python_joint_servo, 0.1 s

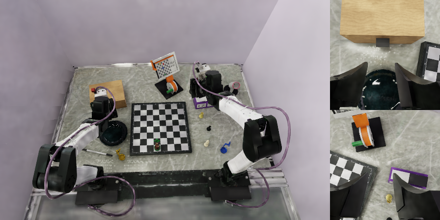R joints 15 90 60 -2 -5 -1, 429 -179 165, 79 29 -54, 33 -94 -2, 52. L joints -10 74 33 3 -18 -14, 342 289 98, 80 16 -58, 21 -98 2, 56. Camera -173 22 953, 52 -4 -86, -4 -100 2
right.servo_j([0.254, 1.573, 1.040, -0.043, -0.083, -0.019])
right.gripper.move(0.052)
left.servo_j([-0.177, 1.284, 0.575, 0.048, -0.310, -0.243])
left.gripper.move(0.056)

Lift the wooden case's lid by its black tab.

left.servo_j([-0.181, 1.289, 0.578, 0.046, -0.330, -0.237])
